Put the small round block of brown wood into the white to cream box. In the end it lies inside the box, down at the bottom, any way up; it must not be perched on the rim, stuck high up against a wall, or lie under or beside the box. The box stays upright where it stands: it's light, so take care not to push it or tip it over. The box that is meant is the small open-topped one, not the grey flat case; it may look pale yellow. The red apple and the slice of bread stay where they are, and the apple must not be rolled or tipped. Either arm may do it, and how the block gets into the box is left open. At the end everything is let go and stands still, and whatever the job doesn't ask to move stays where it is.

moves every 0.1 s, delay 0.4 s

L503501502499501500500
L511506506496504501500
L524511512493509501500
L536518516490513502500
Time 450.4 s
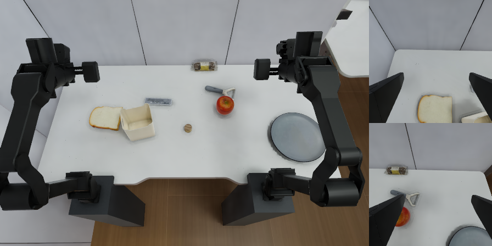C562 R575641377498566575600500503086 L409642376497564577600501503086

L549524518487517504500
L561531517484520505500
L570536513482522507500
L576543506481524508500
L581548497482526510500
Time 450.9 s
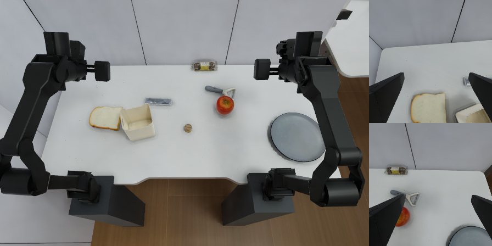C562 R575641377498566575600500503086 L421648381505572569599503489086

L583552488482526511500
L582553478483527511500
L577554469483526512500
L569552462485525512500
L559549459487522512500
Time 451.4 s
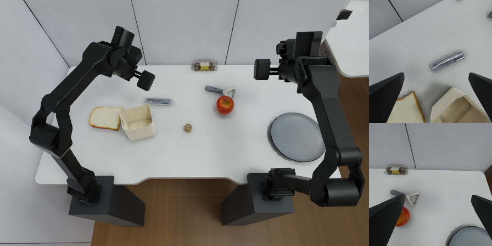C562 R575641377498566575600500503086 L459669384517591538585506448086

L547543460490519511500
L536536465492516509500
L525527473494512507500
L514516483496507504500
L505506493499503502500
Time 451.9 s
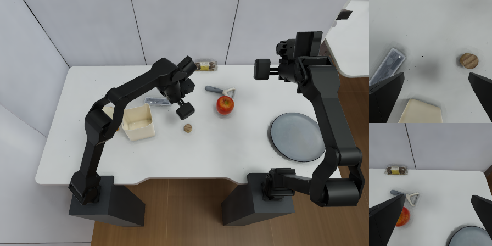C562 R575641377498566575600500503086 L494695366506600507555503416086

hold
hold
hold
hold
hold
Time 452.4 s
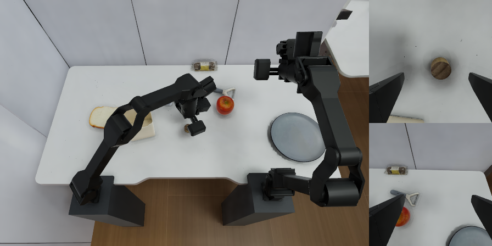C562 R575641377498566575600500503086 L503705356498600499542500409086

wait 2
L501504497500499500495
L502507493499499500495
L501509494500500500490
L501510496500500499490
L501511498500500499495
L501511499500500500490
L500509500500500500490
L499509500500499500490
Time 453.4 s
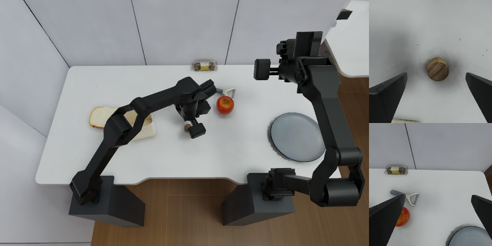C562 R575641377498566575600500503086 L503708354498600499541500409066

L500505500500499500491
L500503500500500500490
L500501501500500500490
L500501500499500500490
L501500500500500500490
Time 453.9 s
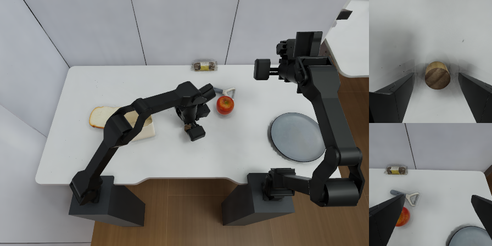C562 R575641377498566575600500503086 L503712354498600499542500409049

L500500500500500500490
L499500500500500500495
L500500500500500500490
L500500500500500500495
L501500500500500500495
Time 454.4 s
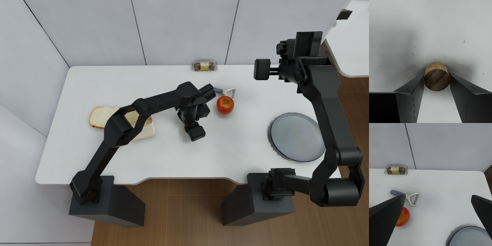C562 R575641377498566575600500503086 L503713354498600499542500409029

L500497500500500500495
L500494500500500500505
L500489500
L500486500
L500485500
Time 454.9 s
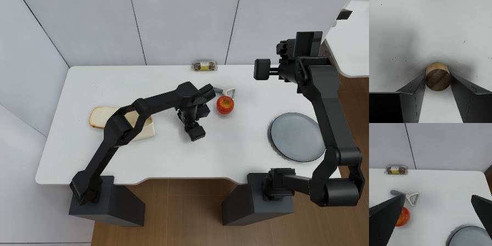C562 R575641377498566575600500503086 L503713354498600499542500409029

L500484500
L500484500
L500486500
L500492500
L500497500
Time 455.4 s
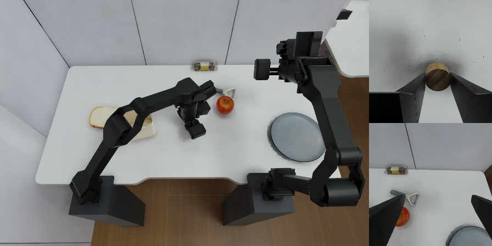C562 R575641377498566575600500503086 L503707354498600499542500409029

hold
hold
hold
hold
L495495503
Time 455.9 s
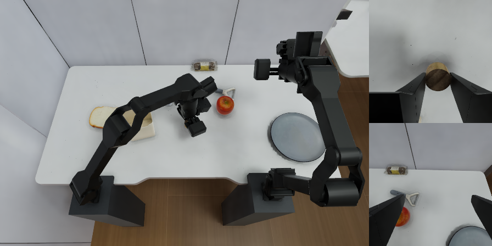C562 R575641377498566575600500503086 L503703354498600499542500409029

L480482509501502500500
L460464514501504499500
L441451516502506498500
L428446512503506498500
L422447503503507499500
L425453495503507499500
L434462488503506500500
L449472487503505500500
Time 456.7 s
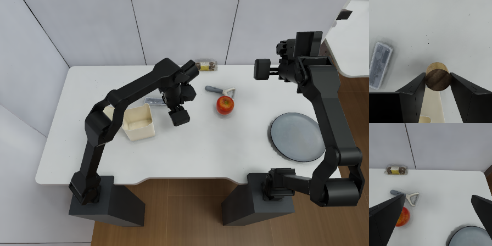C562 R575641377498566575600500503086 L485687360500600501537501407029

L469484490502503500500
L488494495
L498499498
hold
hold
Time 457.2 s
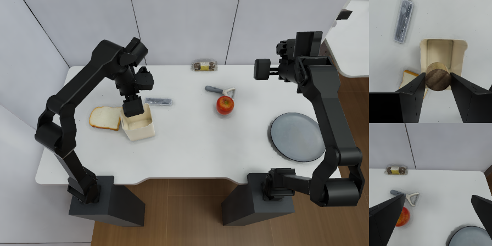C562 R575641377498566575600500503086 L454667357503600506527505404029

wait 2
L500506498498500501500
L501511497497501501500
L502515496497500502500
L502515497497500502500
L502515496497501502500
L501515496497500501500
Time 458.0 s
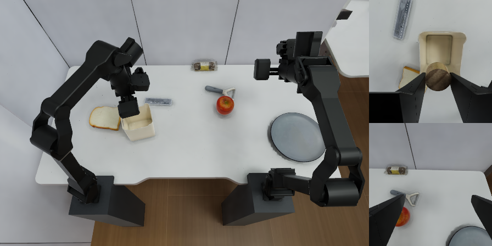C562 R575641377498566575600500503086 L452667356502600505527504404029

L502515497497500501500
L501515498
L500515499
L500515500
L500515500
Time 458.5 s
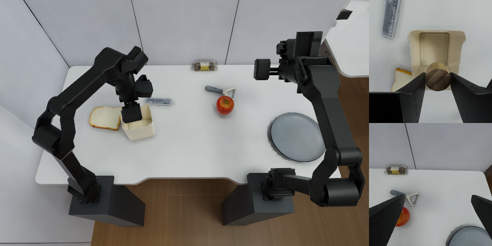C562 R575641377498566575600500503086 L453674354499600500526500403029

L501510501
L500510500
L500512500
L500515500
L500515500
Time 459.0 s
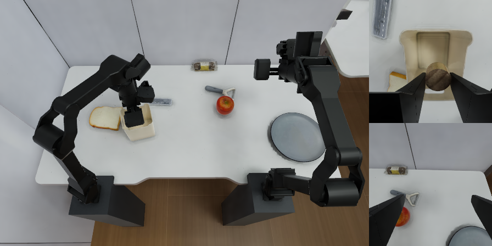C562 R575641377498566575600500503086 L453681354498600498526499403029

L500510500
L500510500
L501513501
L500516500
L501516500
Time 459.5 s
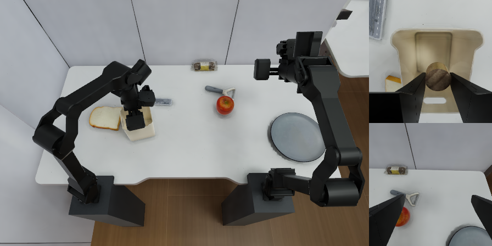C562 R575641377498566575600500503086 L453688353499600498526499403029

L500510500
L500510500
L500513501
L500515500
L500515500
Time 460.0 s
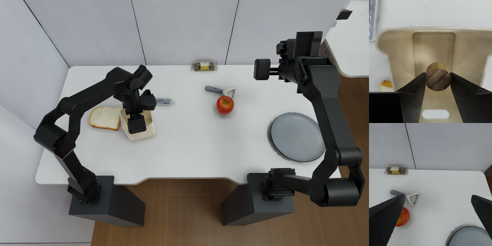C562 R575641377498566575600500503086 L453694353499600498526499403029

L500510500
L500508500
L500508500
L500507500
L500506501
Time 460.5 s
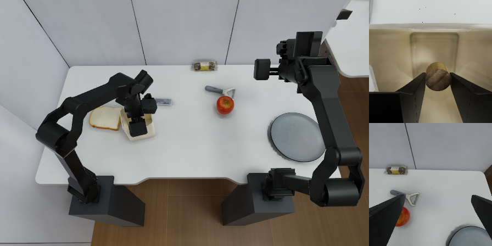C562 R575641377498566575600500503086 L453700353499600498526499403029

L500502501500500500514
L500501499500500500510
hold
L500500500500500500495
hold
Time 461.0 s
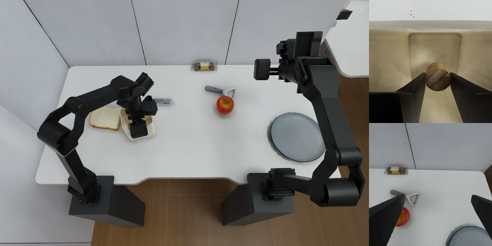C562 R575641377498566575600500503086 L453703353499600498526499403033

hold
hold
hold
L500494501
L500489500
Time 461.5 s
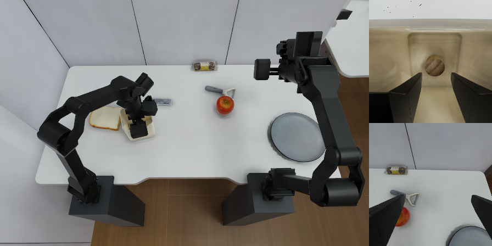C562 R575641377498566575600500503086 L453703353499600499526499403038

L500485500
L500484500
L500485500
L500485500
L499488499
L500487500
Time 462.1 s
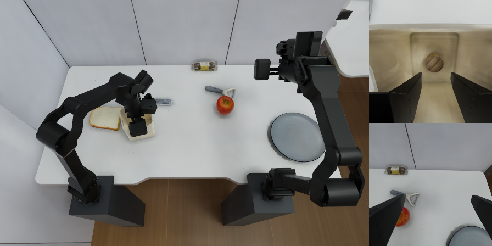C562 R575641377498566575600500503086 L453699353498600498526499403038

L500486501
L500485500
L499485499
L500484500
L500484501
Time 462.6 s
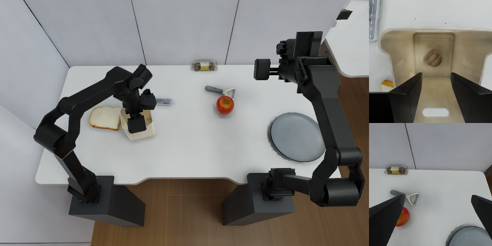C562 R575641377498566575600500503086 L453692353499600498526499403038

L500487500
L500487500500500500540
L500486500500500500540
L500485500500500500534
L500486500500500500512
